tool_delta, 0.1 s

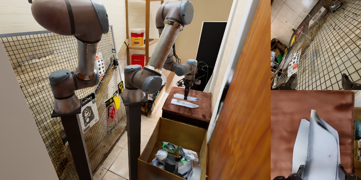R 429 620 1053, 0 100 0, -38 0 -92, 68. L -460 95 1130, -14 87 48, -96 0 -28, 87. Camera 720, 0 46 89, 100 0 0

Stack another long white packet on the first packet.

R497458573500500500460 L500500500500500500501
